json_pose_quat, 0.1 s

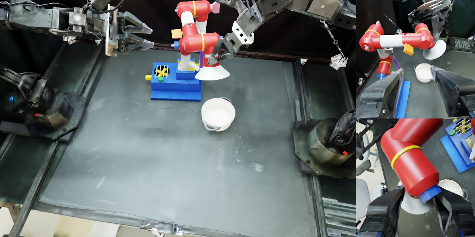R 77 -71 299, -18 67 -72, 83 -28 -47, 41. L 84 104 345, 26 -92 -30, -96 -28 2, 48. Camera -426 -59 777, 53 9 -84, 15 -99 -2
{"right": {"position": [0.077, -0.071, 0.299], "rotation": [0.362, -0.793, -0.478, -0.104], "gripper": 0.041}, "left": {"position": [0.084, 0.104, 0.345], "rotation": [0.364, 0.647, -0.479, 0.469], "gripper": 0.048}}

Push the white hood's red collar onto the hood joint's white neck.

{"right": {"position": [0.075, -0.077, 0.282], "rotation": [0.351, -0.786, -0.495, -0.120], "gripper": 0.000}}
